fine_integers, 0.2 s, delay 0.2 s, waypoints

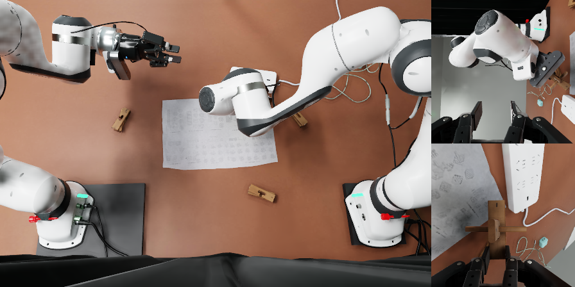R 337 -171 110, 33 -61 -71, 80 -22 56, 27. L 394 133 315, -18 -98 1, -3 0 -100, 46. Camera -165 29 1102, 33 -1 -94, -1 -100 1
33695,-17082,10981,19953,12745,-680,2684,39359,13251,31497,-1623,-21053,21176,4580

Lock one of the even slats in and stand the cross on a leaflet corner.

33892,-17484,8181,19803,12517,-623,2,39567,13257,31297,-1652,-21147,21183,4590
